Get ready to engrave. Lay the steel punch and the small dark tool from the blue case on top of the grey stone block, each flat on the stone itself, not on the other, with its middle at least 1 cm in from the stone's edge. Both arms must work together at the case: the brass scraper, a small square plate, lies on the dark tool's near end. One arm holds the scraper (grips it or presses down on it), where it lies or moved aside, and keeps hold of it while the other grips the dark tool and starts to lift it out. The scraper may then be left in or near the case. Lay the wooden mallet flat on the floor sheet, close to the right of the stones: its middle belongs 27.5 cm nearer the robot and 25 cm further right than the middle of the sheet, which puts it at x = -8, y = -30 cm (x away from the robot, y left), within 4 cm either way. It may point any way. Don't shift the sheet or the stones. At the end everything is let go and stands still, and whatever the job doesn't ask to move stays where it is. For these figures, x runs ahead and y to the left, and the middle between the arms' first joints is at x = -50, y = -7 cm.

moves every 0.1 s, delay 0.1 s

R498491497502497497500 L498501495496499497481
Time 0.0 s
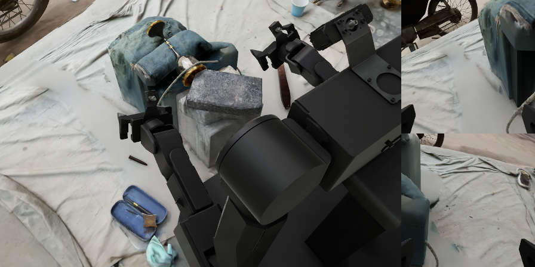C560 R548710458448535578574472561100e632705371 L455712393449538577586529542100e504705283

R496480494504493493500 L496504489492497493481
R493459489509487488500 L493500482488496489490
R491442487514483484500 L488498475483494486500
R487432486517481484500 L481492474482493487500
R483433483516480485500 L481490477483494486500
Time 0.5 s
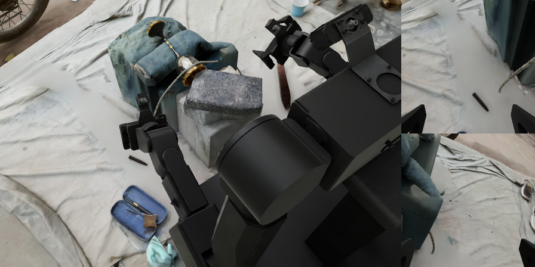C560 R546700453444542571554454570100e637702379 L455718384457567560589520541079e502705283

R479444476516480487460 L483493476483494486500
R475451472517479489460 L482496474482493486500
R470464463517478491460 L483498475482493485500
R466469460518478493463 L481500475481493485500
R465476457518478492479 L480505471478494485500
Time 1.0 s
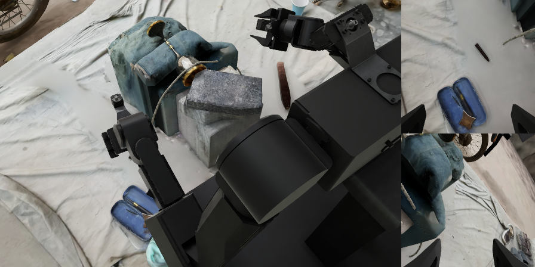C560 R534679439430540559515427567041e636694400 L451717372479593532588504547079e487698287

R463478456517477493494 L474509457469497489500e379385487
R463479456518478494500 L475510459471495488500e422407509
R463481455518478494500 L481511467475495488500
R463487450517477494500 L492523470480493488500
R464491449518478494500 L493530470484492491500e492487509
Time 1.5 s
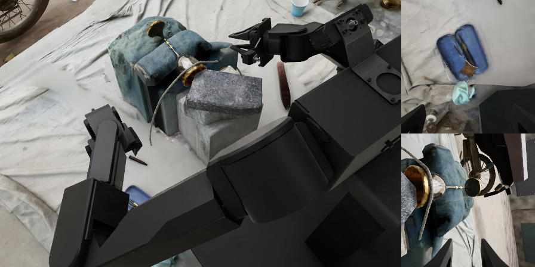C560 R517672418417538541479411541027e623690414 L447721358507599492585498552079e445660285

R469503445519481494500 L501542471493490498500
R470509442521482496500 L503549473501490506500
R474519435521481495500 L519559470504491505500
R476523437522482495500 L529567468503492503500e521528483
R478525441520483495500 L531563475503493502500e523531488
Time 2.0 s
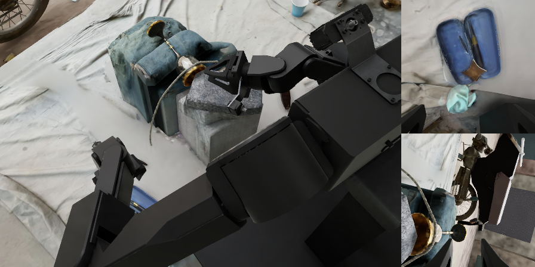C560 R502676392410534529464407497027e602688418 L449744348506600493577500564079e448664282

R478526447519485495500 L526557478503492503500
R482522458516488495500 L521550476501493502500
R485517467513490496500 L516541478500494502500
R490511480509494498500 L506527486500495502500
R493508489506496498500 L506519488499497500500
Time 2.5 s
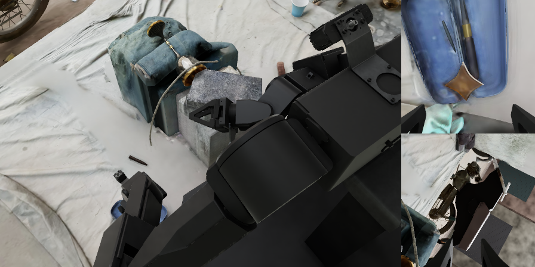C560 R494686370407533518463414465027e585686417 L460766341500600502570498571079e458676278

R496504496504498499500 L501510490
R497500500 L501506491
R498499501 L501505493
R498499501 L501505493
R498499501 L501505493
R498499501 L501505493
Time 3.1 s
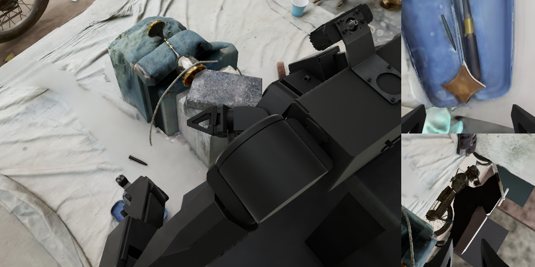C560 R493687368407534517462416461027e582685417 L460769340500600502569498572079e459678277

R498499500 L501504494
L501502497
hold
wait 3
L500503499
L500506499499499500500
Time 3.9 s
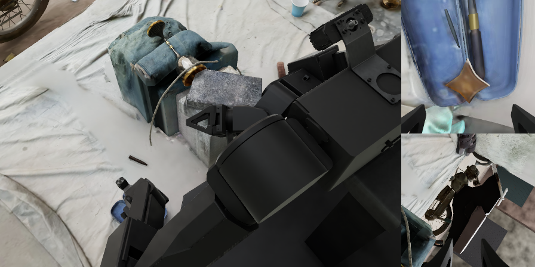C560 R492687368407533517462417460027e582685417 L460770339500600501569499573080e460678277

L501507499
L501507500
L500507500
L500506500500499500500
L500506500
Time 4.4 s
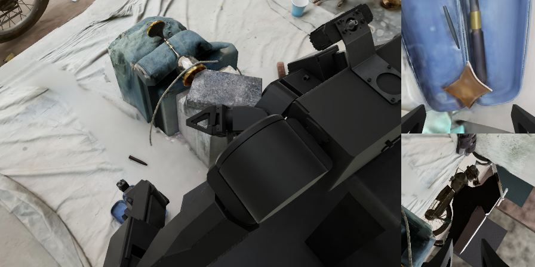C560 R492687368407533517462417460027e582685417 L461773338500600501568500574080e461680278

L500506500
L500506499
L501506499499499500500
L501507500
L501506501500499500500
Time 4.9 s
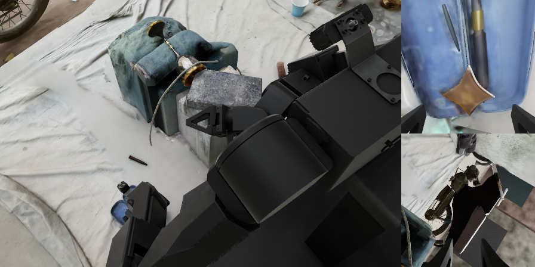C560 R492687368407533517462417460027e582685417 L461776338500600500567500574080e462681279

L500506500
L500507500
L500505501
L500504500
L499505501
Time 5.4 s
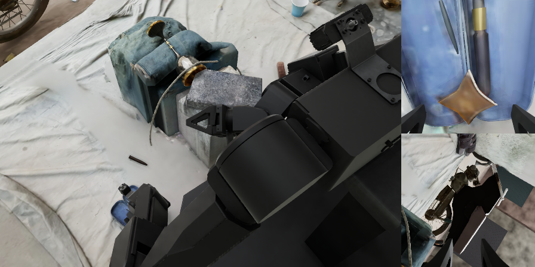C560 R492687368407533517462417460027e582685417 L461779338500600500566500575080e463683280

L499506501
L500506502
L500506502
L499506503
L498503503
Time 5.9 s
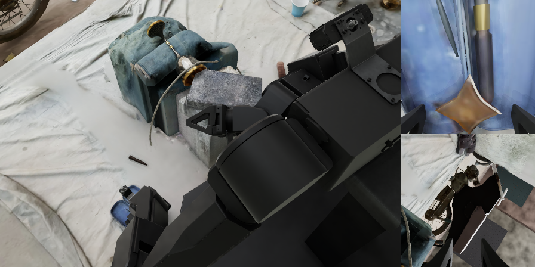C560 R492687368407533517462417460027e582685417 L461782338500600500566500575080e464684281

L498500503
L498498504
L497498505
L497497505
L498498504
L499498503
L498498502
L498498503
L498498503
L498498503
L498498502
L498498502
hold
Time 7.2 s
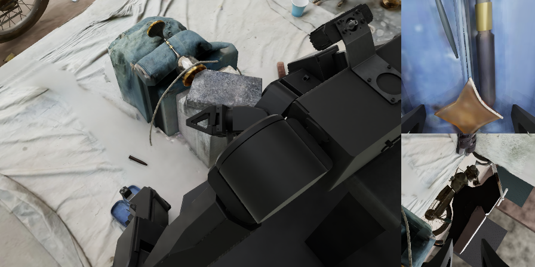C560 R492687368407533517462417460027e582685417 L461783338500600500566500575080e465684282

hold
hold
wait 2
L500501500500499500470
L500500500500499500470
L500500500500500500482
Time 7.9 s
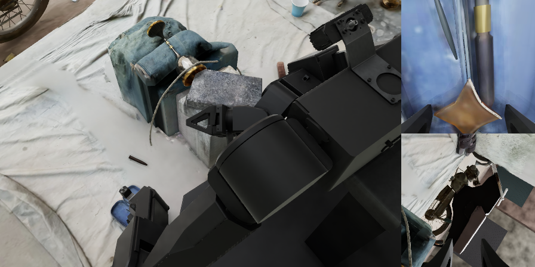C560 R492687368407533517462417460027e582685417 L461783338500600500566500575061e465684282

L501500500500500500495
L500501499500500500494
L500500500500500500494
L500493499500500500504
L501486500
L501470503
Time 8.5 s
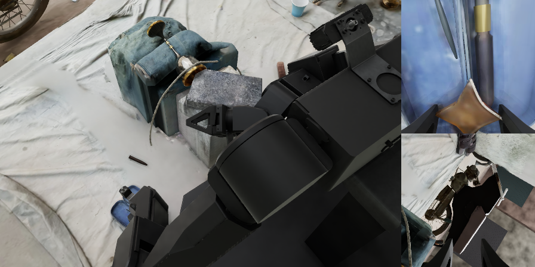C560 R492687368407533517462417460027e582685417 L461782338500600500565500576055e464683281

L500459504502500499500
L498447515506498495500
L498440524509496491500
L494436529511496492500
L490433533511495493500
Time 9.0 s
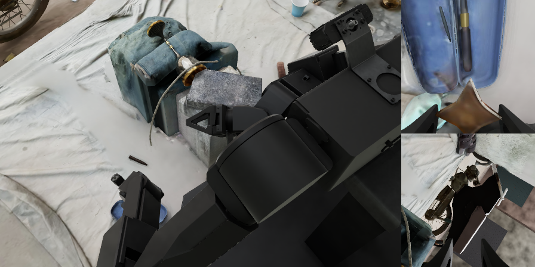C560 R492687368407533517462417460027e582685417 L461761343511599505560490579055e459676276

L490433534511495493500e492487494
L491433533511496493500e494490497
R497502501 L493435531511495492500
R493504502 L491434531511495493500
R486508503 L496435530511495494500
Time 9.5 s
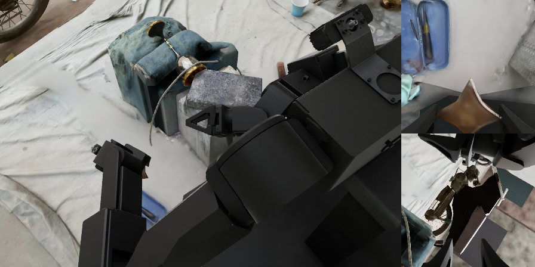C560 R492688368407534517462417460027e581684417 L458730357526594521547468582055e454670274

R482510504 L504439529510495493500
R482511505500501499500 L519448527509496493500
R483511506 L527454528509496494500
R486509505 L534464525509499494500e499506516
R489507504 L530471521508500496500e499504514
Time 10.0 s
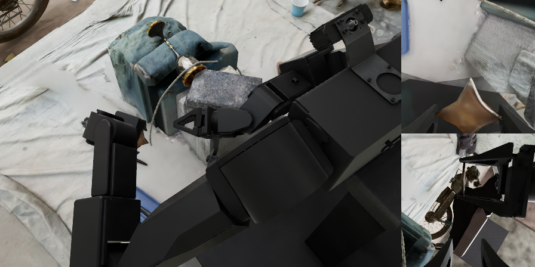C560 R484691369407534517462416461027e578683417 L464705369535586536532453582055e452669279

R493505503 L517481510504500499500
R495503501 L514486508504501498500
R498501501 L510493505503501499500
L505495504
L503497502
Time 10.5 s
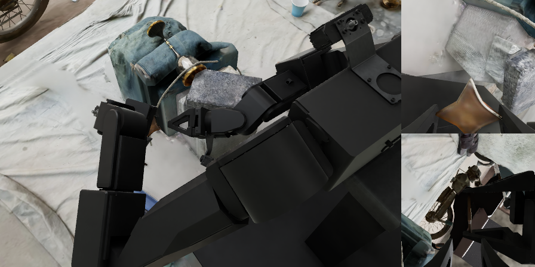C560 R481693370408534518462417461027e576683417 L470699372537583540530448580055e451670283

L503497502
L503497502
L502498502
hold
hold
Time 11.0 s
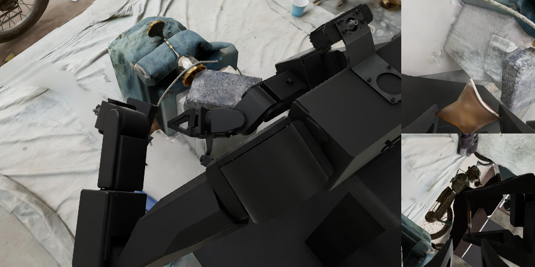C560 R481693370408534518462416460027e576682417 L471698373538583541530447579055e452670283

hold
R493503500
R485505501
R480507502
R480507502
R483508503
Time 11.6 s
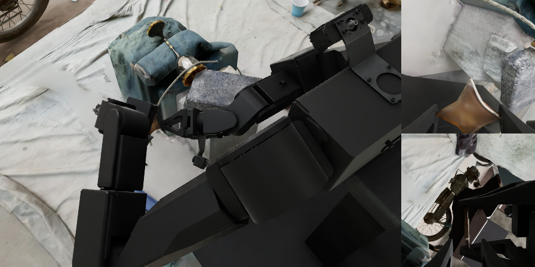C560 R475694370407533517463416460027e573681416 L471698373538583541530447579055e452670284

R486507503
R490505503
R494503501
R497502500
hold
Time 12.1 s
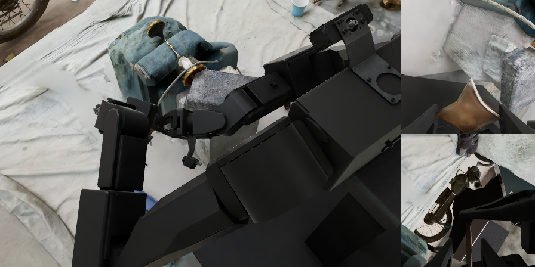C560 R470697372408534518462417460027e570680416 L471698373538583541530447579055e452670284

R499499498
R499499498
hold
hold
hold
hold
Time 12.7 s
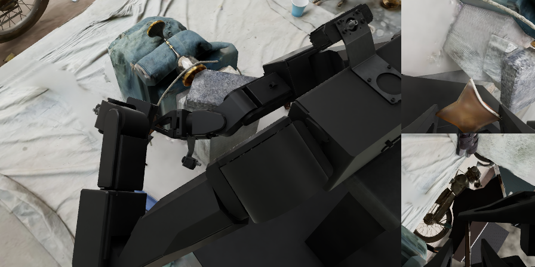C560 R470697371408534517462416460027e569680415 L471698373538583541530447579055e452670284

hold
R500500500501500500473
R500500500501500500473
R500499500500500500488
hold
hold
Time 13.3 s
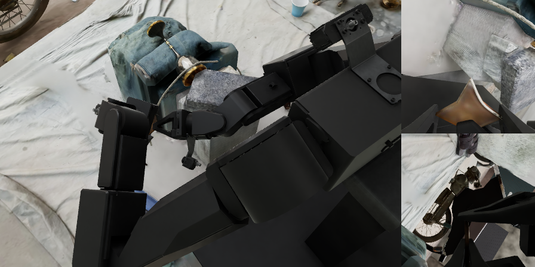C560 R470697371407534517462417460003e569680415 L471698373538583541530447579055e452670284

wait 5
L500500500500500500521
L500500500500500500521
L500500499500500500514
hold
hold
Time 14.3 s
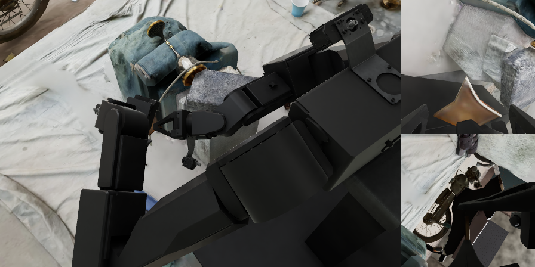C560 R470697371408534517462417460001e569680415 L471698373538583542530447579075e452670284

hold
hold
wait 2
L494499497
L489496495
R507500497 L477498489
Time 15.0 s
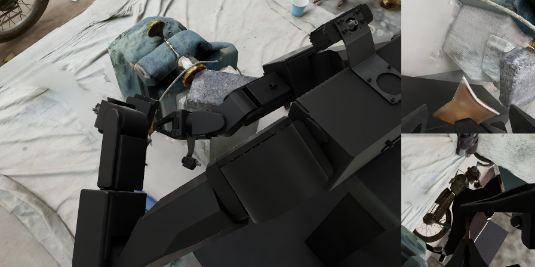C560 R470697371408534517462417460003e569681415 L470697373538582542530446578075e451670283

R514499495 L466500483
R528496488 L459525475493498507500e492475476
R540496483 L462551469488499513500e495479478
R548501480497499499498 L471569463484501513500
R547500480497498499498 L476574466486501513500
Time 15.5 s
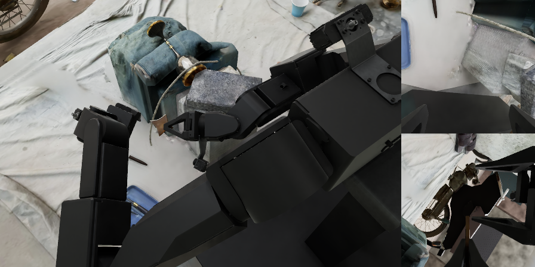C560 R479694368407532520462417458003e574683415 L456703367526588539541453578075e449662276

R545496479498498500498 L486578468487500512460
R545496480 L495579469487500511460
R543498480497498499498 L505581473487501511464
R540497482497498499498 L514583477488501509484
R533497487 L516584477488501509500e526539511
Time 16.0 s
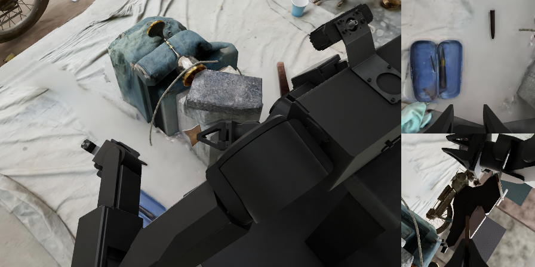C560 R499692360407533519462417459003e584690412 L449737358501597525553479582026e453668275

R528498488 L513583473488501511500e529539512
R520500492 L515577476490500506500
R514501493 L510568476490500505500
R508502497 L501551481492499503500
R506503498 L502541483494499500500
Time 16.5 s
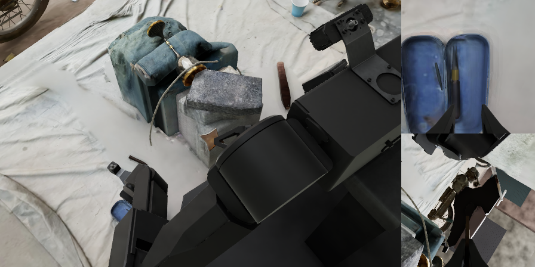C560 R508691357407533517463416459003e589692410 L454768353486598515557496582024e464683282

R505503499 L499528487496499500500
R505503499 L500520488496498499500
R505503499 L500512491497499500500
R504503499 L501508492
R502501500 L501506493
